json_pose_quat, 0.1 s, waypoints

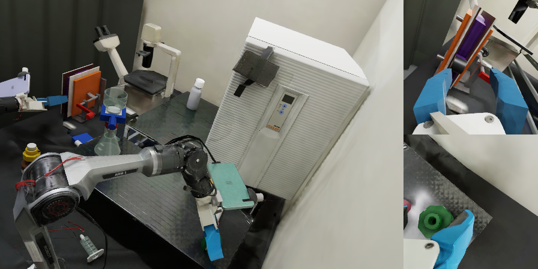R 284 -529 191, 29 -43 -86, -84 -55 -1, 69. L 546 293 129, 98 0 -19, 10 -86 50, 59. Camera -253 -536 786, 83 21 -51, 40 -87 29
{"right": {"position": [0.284, -0.529, 0.191], "rotation": [0.122, 0.847, -0.459, 0.239], "gripper": 0.069}, "left": {"position": [0.546, 0.293, 0.129], "rotation": [0.169, 0.743, 0.207, 0.614], "gripper": 0.059}}

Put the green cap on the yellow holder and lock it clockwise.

{"right": {"position": [0.281, -0.526, 0.186], "rotation": [0.119, 0.849, -0.459, 0.232], "gripper": 0.068}, "left": {"position": [0.546, 0.293, 0.130], "rotation": [0.167, 0.743, 0.206, 0.615], "gripper": 0.060}}
